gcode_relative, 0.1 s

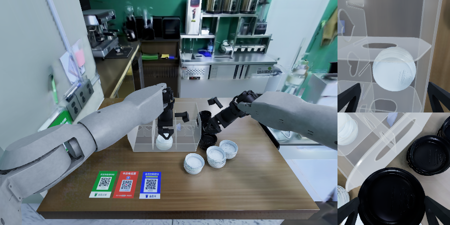R 749 -148 131, 31 44 -84, 71 -70 -10, 80. L 751 68 103, 11 -6 -99, -99 1 -11, 85. Base. Camera 155 60 635, 81 0 -58, 0 -100 0

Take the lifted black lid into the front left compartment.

T1 G91 G1 X1.0 Y-2.6 Z22.5 A3.8 B0.3 C-0.3 S75.8
T2 G91 G1 X1.6 Y2.3 Z26.2 A-4.0 B-1.9 C-0.1 S84.0
